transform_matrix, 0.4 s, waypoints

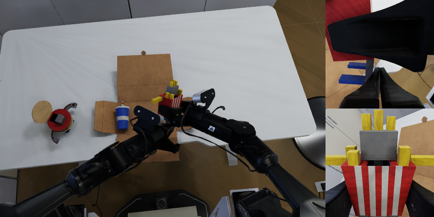R 286 -52 196, 55 77 -31, 48 -60 -65, 60. L 225 -50 176, 47 -61 -64, -58 -76 30, 0. Camera 31 -22 854, 36 -2 -93, -7 -100 -1
right matrix: 0.685 0.475 0.552 0.286 -0.209 -0.597 0.774 -0.052 0.697 -0.646 -0.310 0.196; gripper: 0.060
left matrix: 0.671 -0.577 0.465 0.225 -0.233 -0.760 -0.607 -0.050 0.704 0.299 -0.644 0.176; gripper: 0.000

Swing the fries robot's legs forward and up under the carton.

right matrix: 0.684 0.476 0.553 0.287 -0.211 -0.596 0.775 -0.052 0.698 -0.647 -0.307 0.196; gripper: 0.020
left matrix: 0.679 -0.557 0.477 0.247 -0.220 -0.775 -0.592 -0.023 0.700 0.297 -0.650 0.163
